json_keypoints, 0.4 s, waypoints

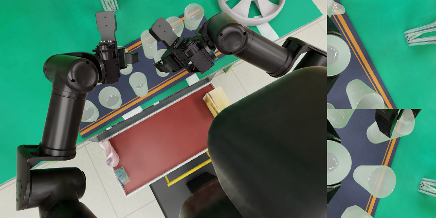R 446 -42 119, 51 24 -83, 43 -90 0, 60. L 523 86 126, 51 -23 -83, -41 -91 0, 61. Camera 156 105 828, 17 -9 -98, -47 -89 0
{"right": {"points": [385.5, -70.9, 218.5, 429.0, -5.5, 119.3, 463.7, -77.7, 119.3]}, "left": {"points": [462.1, 114.0, 225.3, 506.6, 49.3, 125.9, 539.7, 122.8, 125.7]}}

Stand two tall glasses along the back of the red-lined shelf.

{"right": {"points": [361.7, -70.6, 309.5, 409.1, -9.7, 211.4, 438.9, -71.4, 211.4]}, "left": {"points": [442.1, 114.2, 356.7, 491.3, 54.8, 258.6, 519.0, 116.8, 258.5]}}
